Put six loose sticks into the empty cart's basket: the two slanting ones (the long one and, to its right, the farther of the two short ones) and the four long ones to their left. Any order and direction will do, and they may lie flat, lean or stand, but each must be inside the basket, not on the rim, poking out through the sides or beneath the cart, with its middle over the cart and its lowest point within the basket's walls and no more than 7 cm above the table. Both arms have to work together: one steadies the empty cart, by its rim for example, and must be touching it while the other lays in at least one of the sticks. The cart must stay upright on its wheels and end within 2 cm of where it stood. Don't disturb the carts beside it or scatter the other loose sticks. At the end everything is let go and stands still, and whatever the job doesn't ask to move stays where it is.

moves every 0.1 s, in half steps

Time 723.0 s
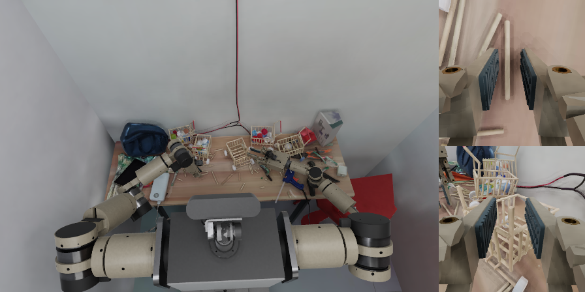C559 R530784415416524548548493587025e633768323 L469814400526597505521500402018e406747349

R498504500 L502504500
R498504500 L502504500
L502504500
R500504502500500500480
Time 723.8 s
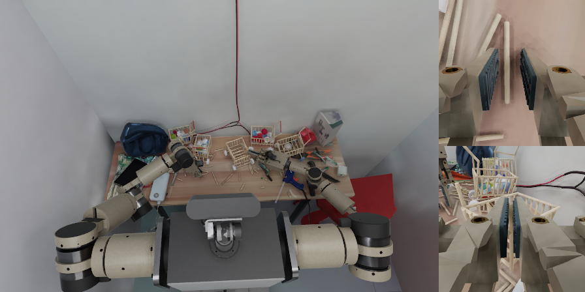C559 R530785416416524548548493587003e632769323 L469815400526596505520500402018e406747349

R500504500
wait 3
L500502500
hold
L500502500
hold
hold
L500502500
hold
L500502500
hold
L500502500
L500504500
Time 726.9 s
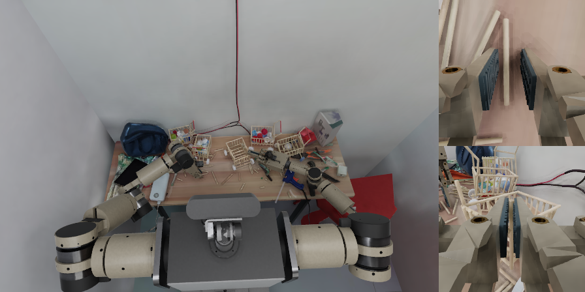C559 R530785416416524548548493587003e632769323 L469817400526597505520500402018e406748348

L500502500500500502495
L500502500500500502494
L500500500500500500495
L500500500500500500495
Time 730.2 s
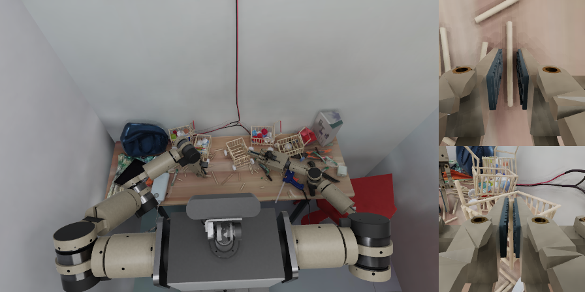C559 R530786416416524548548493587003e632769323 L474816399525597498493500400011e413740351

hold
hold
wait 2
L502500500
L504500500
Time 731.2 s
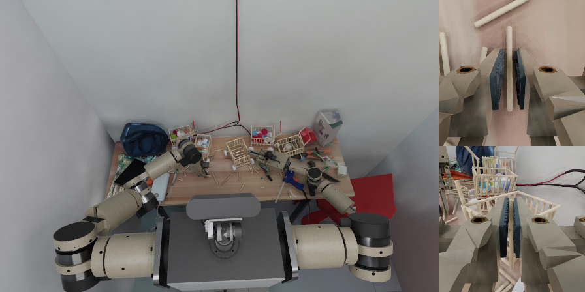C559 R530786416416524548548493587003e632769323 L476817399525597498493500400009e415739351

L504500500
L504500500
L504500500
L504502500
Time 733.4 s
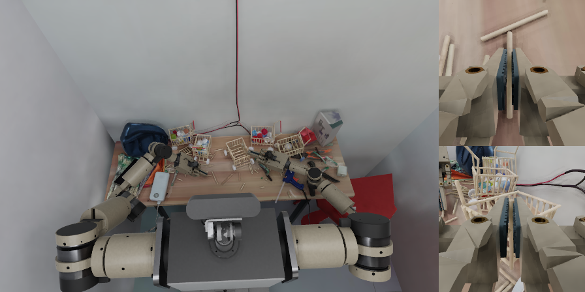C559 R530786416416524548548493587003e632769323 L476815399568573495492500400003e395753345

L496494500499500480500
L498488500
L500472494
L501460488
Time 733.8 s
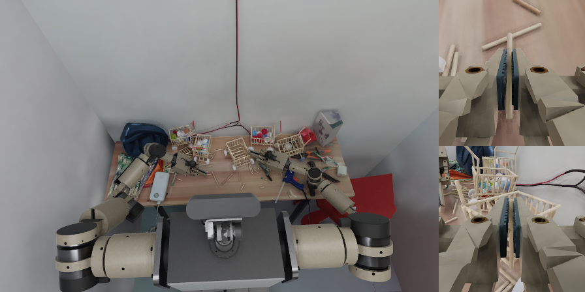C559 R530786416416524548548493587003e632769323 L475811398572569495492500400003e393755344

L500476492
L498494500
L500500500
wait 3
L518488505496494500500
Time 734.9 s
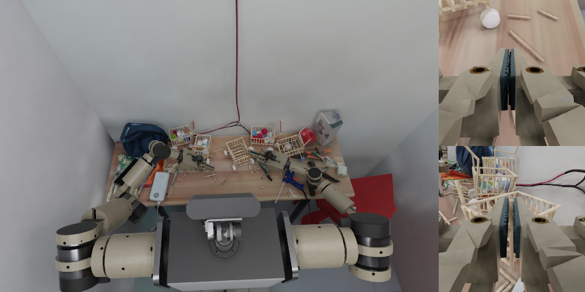C559 R530786416416524548548493587003e632769323 L487799401575567501508492401000e397755344

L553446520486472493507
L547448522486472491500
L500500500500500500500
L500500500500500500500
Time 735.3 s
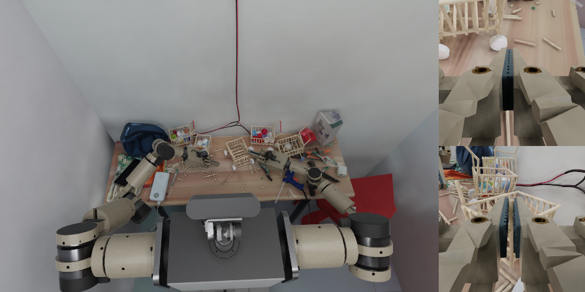C559 R530786416416524548548493587003e632769323 L492793403576565506519486403000e401755344

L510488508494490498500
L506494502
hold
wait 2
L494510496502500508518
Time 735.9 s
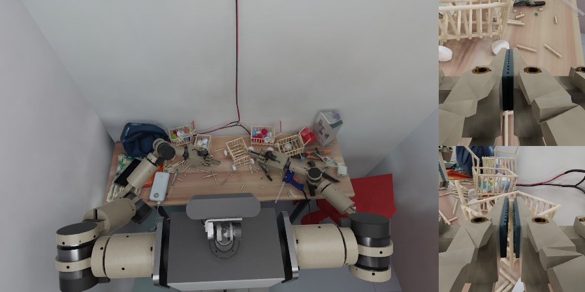C559 R530786416416524548548493587003e632769323 L493792404576565507522485404002e402755344

L488520493501500514518
L488518493501502512513
L488520493501502514500
L486522493501500516500
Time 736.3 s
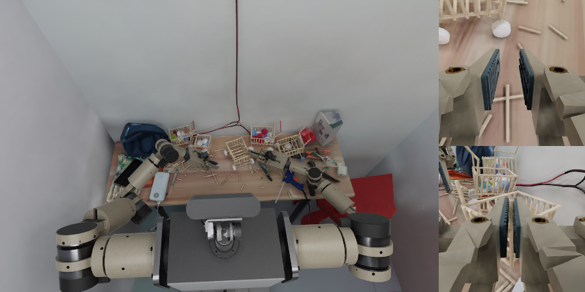C559 R530786416416524548548493587003e632769323 L490797402568573507523488403017e402754344

L488518495499500514500
L488520495499500514500e496488510
L486520493501500516500
L486520495501500516500
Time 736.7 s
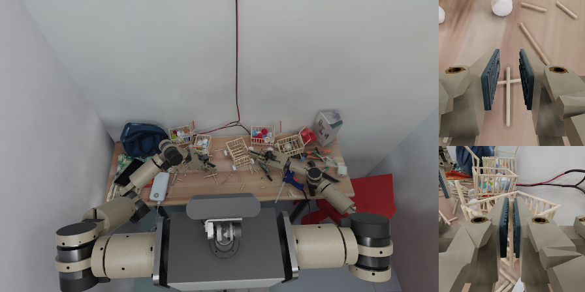C559 R530786416416524548548493587003e632769323 L487801401559580508524491403017e402752346

L490518496501500514500
L490516496501502514500
L490514496501502512500
L492512496500500510500
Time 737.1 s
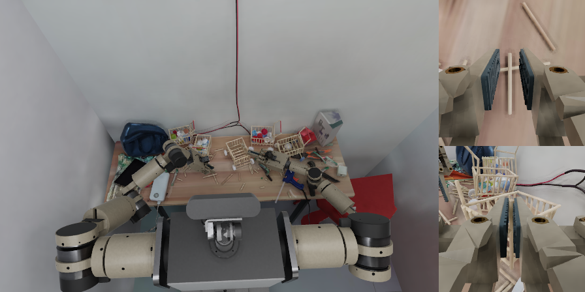C559 R530786416416524548548493587003e632769323 L485805400551586508525494403017e404751346

L492512496500500510500
L492512498502500510500
L494510498502500508500
L494510496500500506500
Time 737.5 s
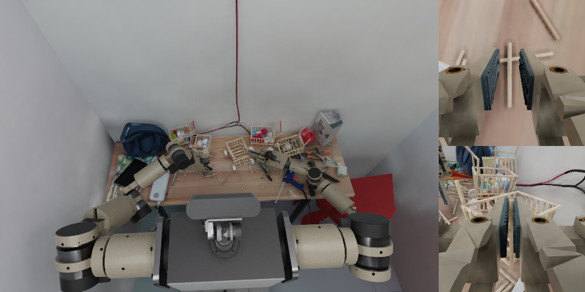C559 R530786416416524548548493587003e632769323 L484807399545589508525496403017e405750347

L494510498500500506500
L496508498500500506500
L498504498500500506500
L496504498
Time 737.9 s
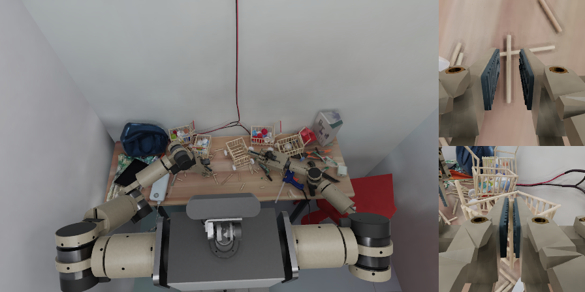C559 R530786416416524548548493587003e632769323 L483809399542591508525497403017e406749347

L496506500502500504500
L496506500500500506500
L498504498
L498504498500500504500
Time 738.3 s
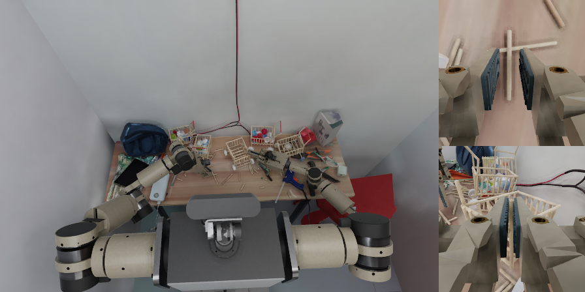C559 R530786416416524548548493587003e632769323 L482810399538592508525498403017e407749347

L498504498
L498504498502500504500
L496504500
L498504498500502502500
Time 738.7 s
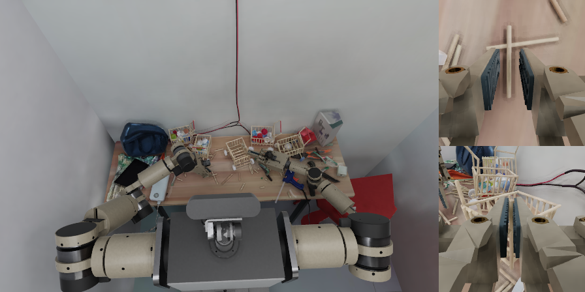C559 R530786416416524548548493587003e632769323 L481811398536593509525499403017e408749347

L498504498500502504500
L498504500
L498504500500500504500
L498504498e512504495
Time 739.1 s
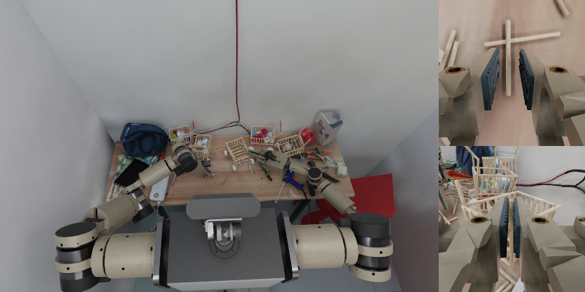C559 R530786416416524548548493587003e632769323 L481812398534594508525500403017e408748348

L498502500500500502500e510506494
L500502498
hold
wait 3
L504508500
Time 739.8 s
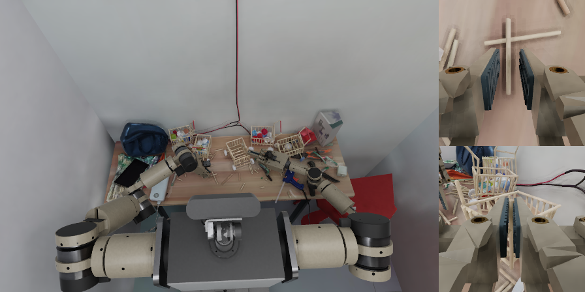C559 R530786416416524548548493587003e632769323 L481812398533594508525500403017e410749347

L510514500
L510516500
L506516500
L502512500
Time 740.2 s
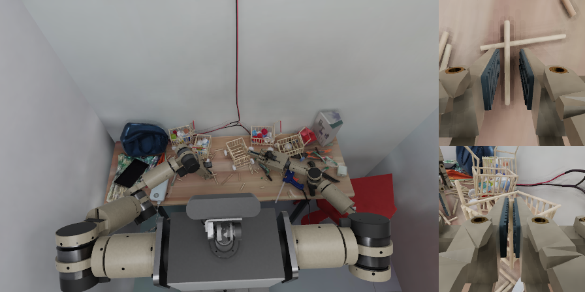C559 R530786416416524548548493587003e632769323 L482815398533594508525500403017e411749346

L502508500
L500506500
hold
L500502500502500500495
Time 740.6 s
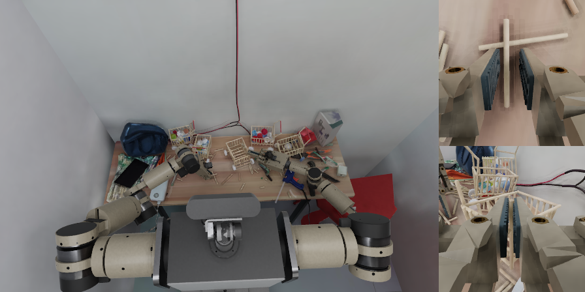C559 R530786416416524548548493587003e632769323 L482816398533594508525500403017e412749346

L500500500502500500495
L500500500500500500494
L500500500500500500495
L500500500500500500495
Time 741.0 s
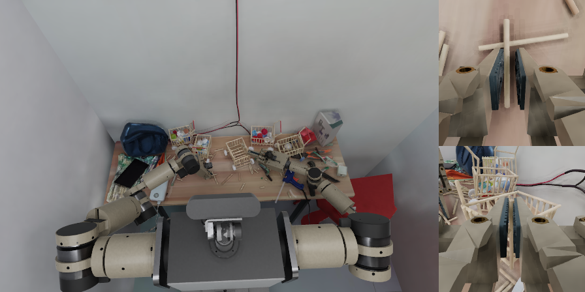C559 R530786416416524548548493587003e632769323 L482816398533594509525501403008e411750346

L500500500500500500495
L500500500500500500495
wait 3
L500500500500500500507
L500498500503500484500
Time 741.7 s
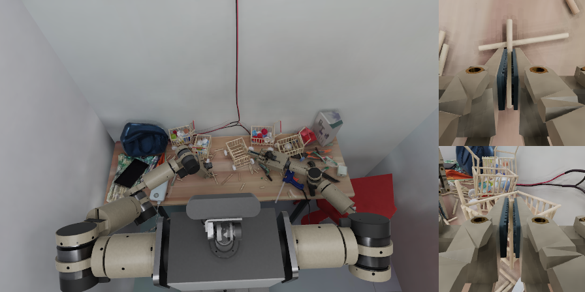C559 R530786416416524548548493587003e632769323 L483816398535593509525500403003e410751345

L498496500507500470500
L492500498507498468500
L492502496507500468500
L494502496507500468500
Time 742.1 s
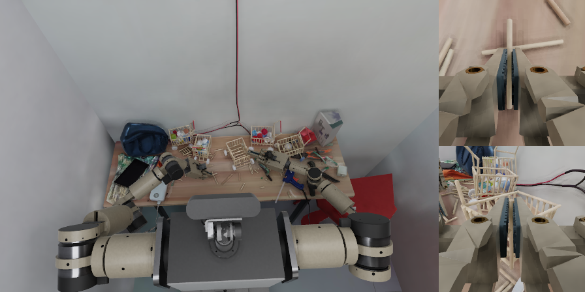C559 R530786416416524548548493587003e632769323 L482815398557581515525501403003e397762337

L494502498507500468500
L492502498507500468500
L492502498507500468500
L494496498503500482500
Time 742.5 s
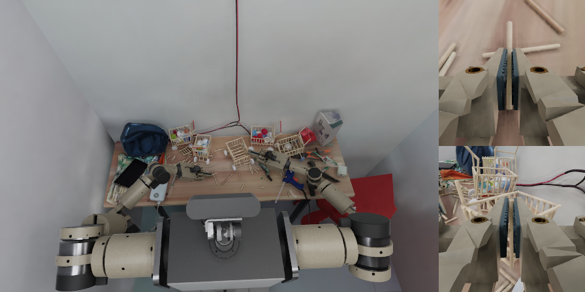C559 R530786416416524548548493587003e632769323 L482814398574565519524500403003e389769329

L496490498
L500472494
L501460488
L500476494
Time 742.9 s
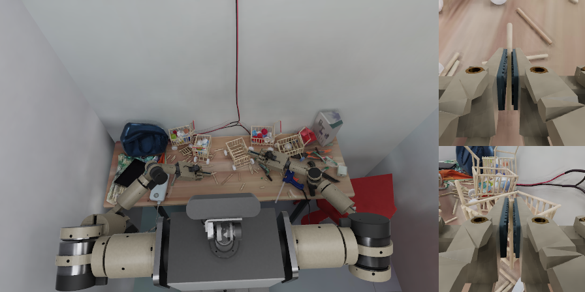C559 R530786416416524548548493587003e632769323 L481809396574564519525500403003e387769328

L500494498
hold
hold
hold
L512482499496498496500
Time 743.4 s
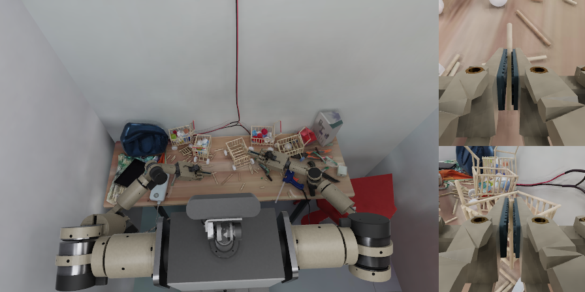C559 R530786416416524548548493587003e632769323 L481808396574564519525500403003e387769328

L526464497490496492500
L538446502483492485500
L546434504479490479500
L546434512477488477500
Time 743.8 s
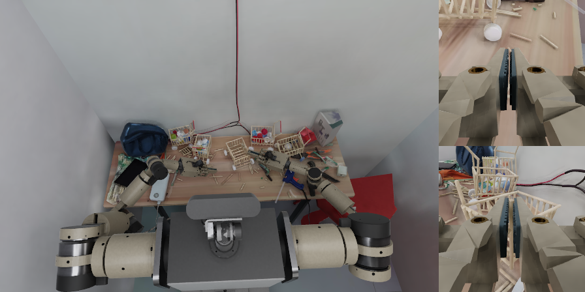C559 R530786416416524548548493587003e632769323 L490796397581556515530482406001e393767331

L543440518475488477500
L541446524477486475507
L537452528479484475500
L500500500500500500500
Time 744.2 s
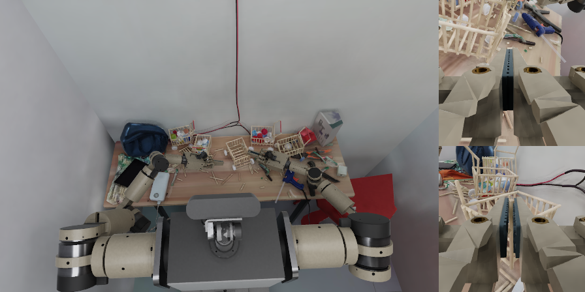C559 R530786416416524548548493587003e632769323 L497787401587546515534465413000e399765333

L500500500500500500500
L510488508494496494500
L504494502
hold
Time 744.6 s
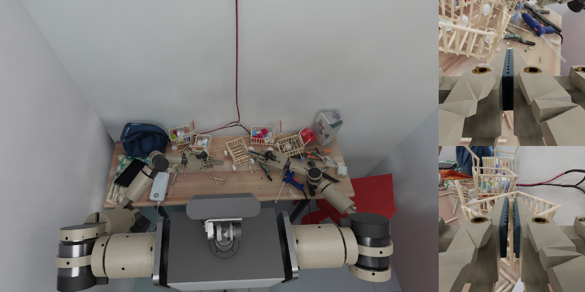C559 R530786416416524548548493587003e632769323 L498786401588545515534463413000e399765334

hold
hold
L506506498502504502500e504496504
L516526491507514512500e513482519
L525546481515528525500e524466535
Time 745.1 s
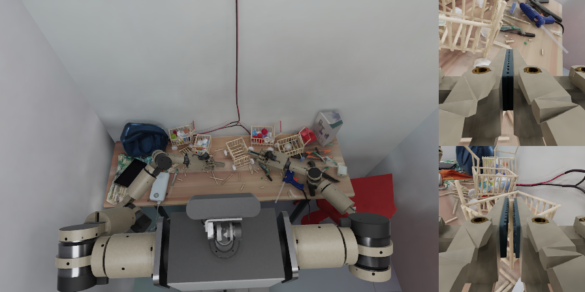C559 R530786416416524548548493587003e632769323 L500791399585551510529469409000e401762336

L523562473520540535500e534450546
L513568473524546541500e540438550
L493566478526550543500e542430548
L473560485526550543500e540428542
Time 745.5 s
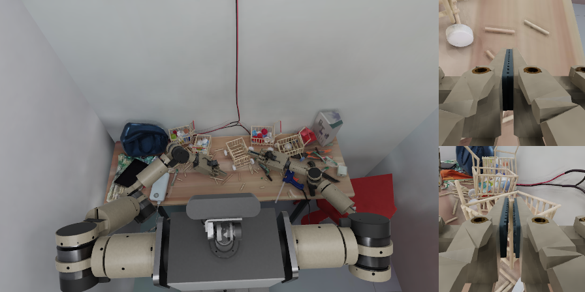C559 R530786416416524548548493587003e632769323 L500806393566575494500492400000e409750346

L460546494522542539500e537434534
L460530500515532531500e529448523
L474514503509520518500e519466513
L490502504504508506500e508488504
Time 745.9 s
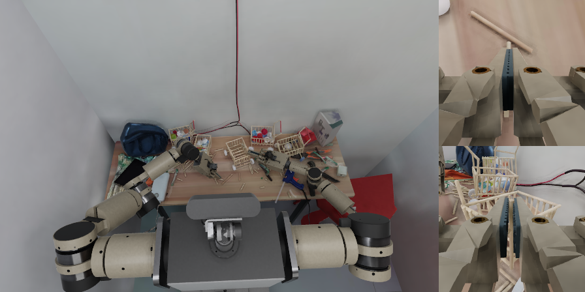C559 R530786416416524548548493587003e632769323 L493812393549587490481500402000e414740351

hold
hold
hold
hold
L500500500500500500514
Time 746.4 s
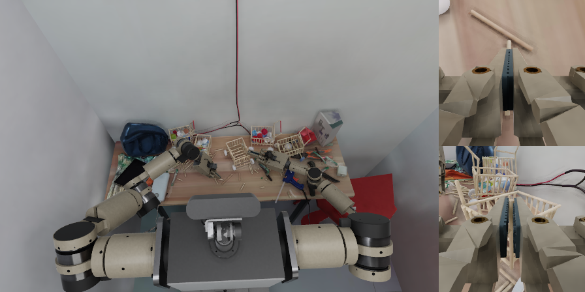C559 R530786416416524548548493587003e632769323 L493812393549587490480500402001e415740351

L500500500500500500513
L500500500500500500510
hold
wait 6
L504506500
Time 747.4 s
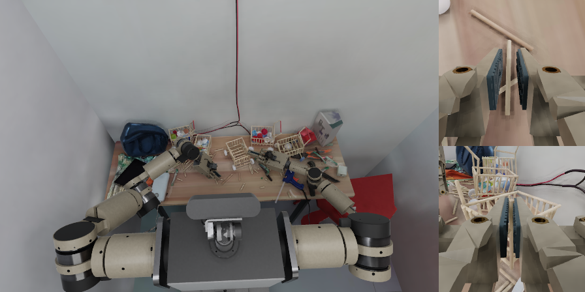C559 R530786416416524548548493587003e632769323 L493812393549587490480500402012e415739351

L508514502500504500500
L508516502
L506514500
L502510498
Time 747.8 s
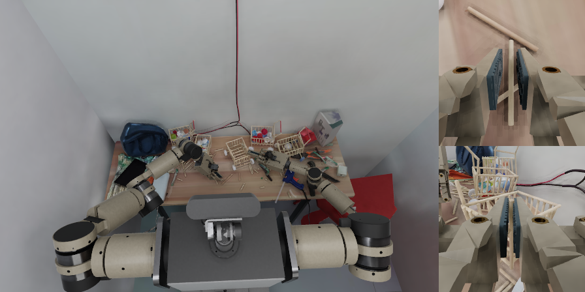C559 R530786416416524548548493587003e632769323 L495815394549587489479500402012e418737351

L500506500e498490506
L500506500e498488508
L498504502
L500504500
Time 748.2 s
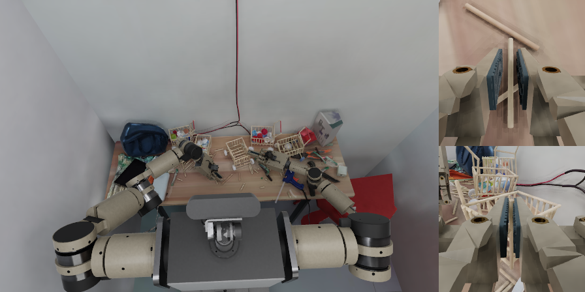C559 R530786416416524548548493587003e632769323 L495816394549587489479500402012e418736352

L500502500500500500495
L500500500500500500495
L500500500500500500495
L498498496500500500495
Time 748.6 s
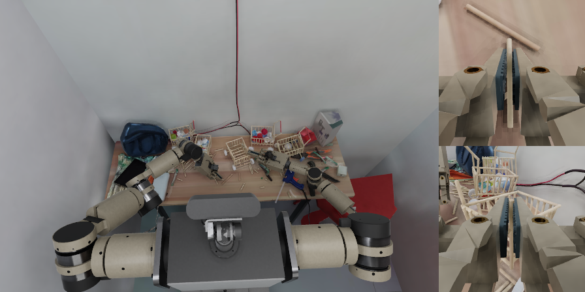C559 R530786416416524548548493587003e632769323 L495816393549587489479500402004e418736352

L498496496500500500495
hold
hold
hold
L498494500500500500507
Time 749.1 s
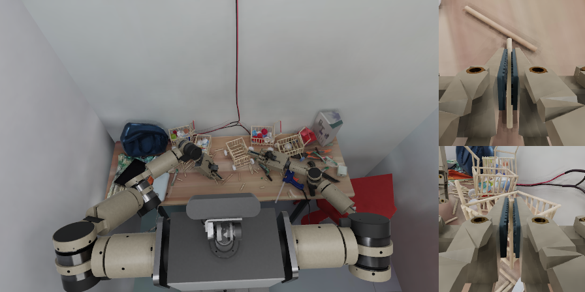C559 R530786416416524548548493587003e632769323 L494815393549587489478500402003e417737352

L500486500
L500480500
L500474500
L500474498
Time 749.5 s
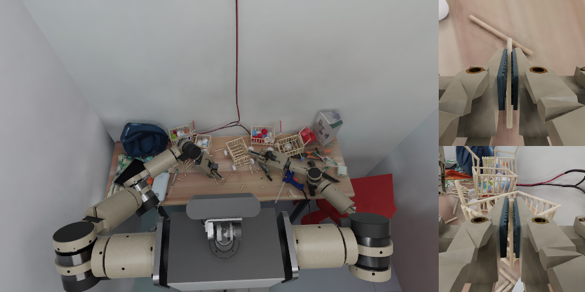C559 R530786416416524548548493587003e632769323 L494811393549587489478500402003e415737352

L500476498
L500488500
hold
hold
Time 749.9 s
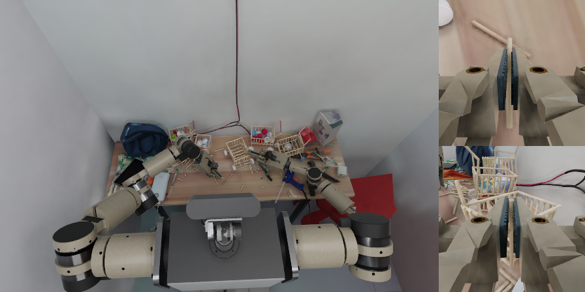C559 R530786416416524548548493587003e632769323 L494809393549587489478500402003e414737353

hold
L504486508500496498500
L505474518498490498500
L505470520498488496500
L507470520498488496500
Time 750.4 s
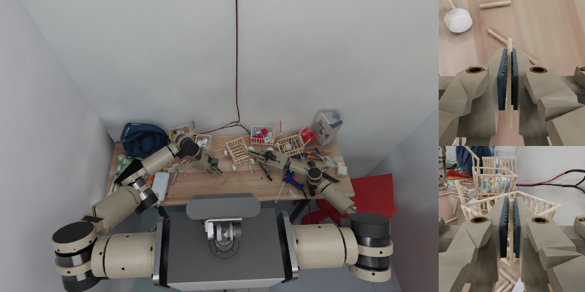C559 R530786416416524548548493587003e632769323 L495803396551585492485499401003e413735353

L505472522498486496500
L507470522498486496500
L507472522496484496500
L509472522496484496500
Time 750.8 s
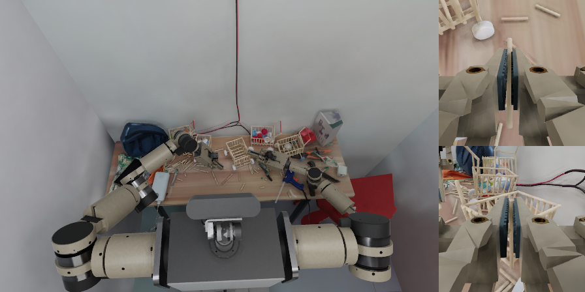C559 R530786416416524548548493587003e632769323 L497797401555584496497497400003e413733354

L509474522498484496500
L509474522498484496500
L509474522496482496500
L511474523496480496500
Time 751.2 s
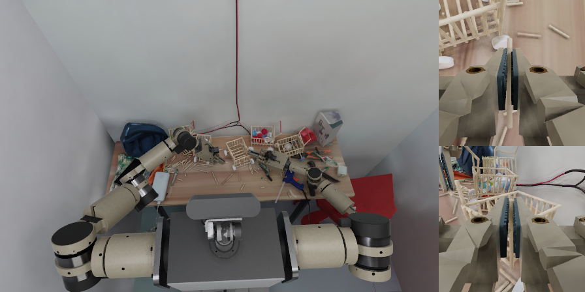C559 R530786416416524548548493587003e632769323 L499792406557582502510495401003e413731355

L513474523496480494500
L513476525496480494500e494484508
L513478525494478494500e496482508
L511478527494476496500
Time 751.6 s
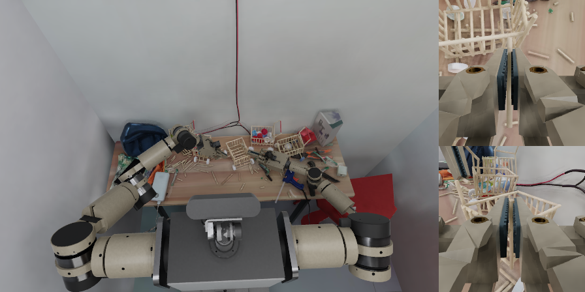C559 R530786416416524548548493587003e632769323 L502786411560579508527490404003e412729356

L515478527494474494500
L517480525492474492500
L515486521492474494500
L515488521492474494500
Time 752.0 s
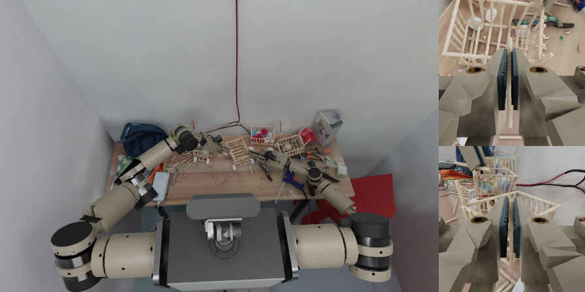C559 R530786416416524548548493587003e632769323 L505782417562577517545483412003e414729355

L511492515494482496500
L513496515494480494500
L517494519492472492500
L517498517490470492500
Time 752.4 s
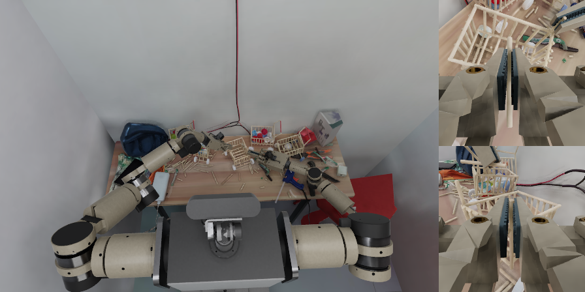C559 R530786416416524548548493587003e632769323 L508781421562575524559476423003e416731354

L517500515490470492500
L515504515492470492500
L515506513492472492500
L516510511490472492500
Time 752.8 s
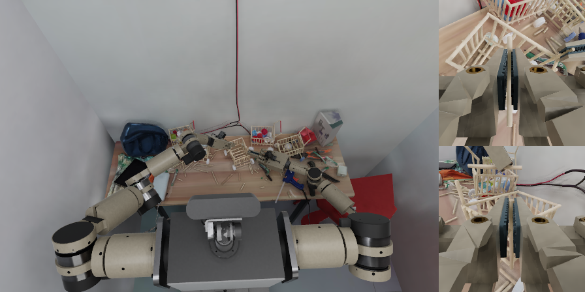C559 R530786416416524548548493587003e632769323 L511782424560573534573467440003e418734352

L514510511490470490500
L514512509490470490500
L514516507490470490500
L512518507490472490500
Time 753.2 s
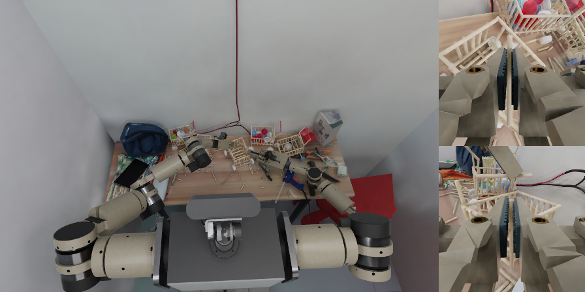C559 R530786416416524548548493587003e632769323 L514784426557571542582457461003e422738349

L510520506490472492500
L506512502494484496500
L506510500496486496500
L506514504494478492500
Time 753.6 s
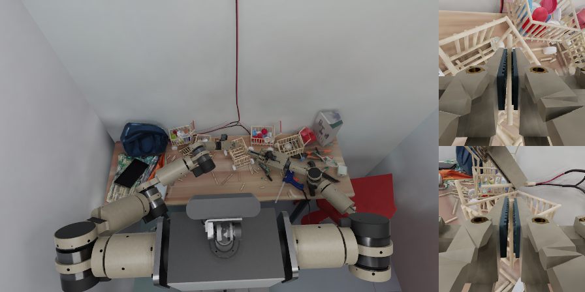C559 R530786416416524548548493587003e632769323 L515787428554570547584453475003e425740347

L506516500494482494500e508504494
L504516500494486496500e506500498
L502512504494486496500
L502512502494484494500
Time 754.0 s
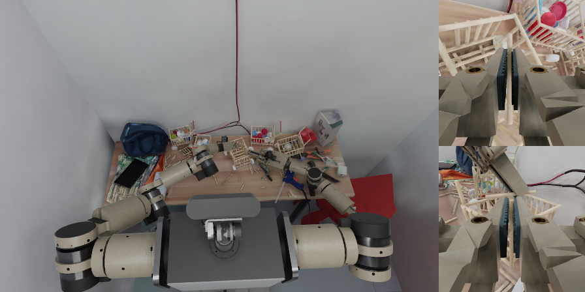C559 R530786416416524548548493587003e632769323 L516790428550570551584447489003e428741345

L502512502496486494500
L502508500498494498500
L502506500500496500500
L500508500
